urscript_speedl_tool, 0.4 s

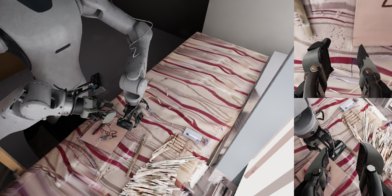R -125 544 437, 82 51 25, 27 3 -96, 45. L -70 790 558, -6 99 -11, -90 -1 43, 39. Camera 859, 0 74 68, 100 0 0

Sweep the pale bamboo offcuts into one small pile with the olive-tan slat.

speedl(in_tool([0.000, 0.000, 0.000, 0.00, 0.00, 0.00]), a=5) # right
rq_move(158) # right
speedl(in_tool([0.022, -0.103, 0.009, 0.00, -0.10, -0.08]), a=5) # left
rq_move(170) # left
